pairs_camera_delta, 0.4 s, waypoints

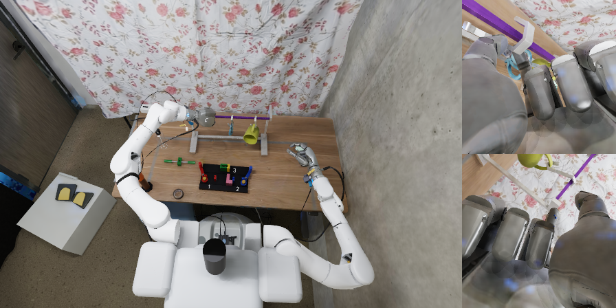R 303 -27 1263, -84 -25 48, -53 53 -66, 28, tips -62 -142 236, -58 -179 236, -29 -143 139, -8 -144 135, 11 -149 126. L -126 -200 1368, 2 -41 91, 100 2 -2, 7, tips -59 158 217, -59 175 218, -33 154 124, -12 156 120, 8 162 113. Camera 1420, 0 -51 -86

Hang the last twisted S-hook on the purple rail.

R: position x=+0 y=+0 z=+0 grip=+2 thumb thumb_x=+0 thumb_y=-1 thumb_z=+0 index index_x=+0 index_y=+1 index_z=+0 ring ring_x=+0 ring_y=+0 ring_z=+0 | L: position x=-1 y=+3 z=+15 rotation rx=-1.4 ry=+0.5 rz=+1.4 grip=-7 thumb thumb_x=+0 thumb_y=+0 thumb_z=+0 index index_x=+0 index_y=+0 index_z=+0 ring ring_x=+0 ring_y=+0 ring_z=+0
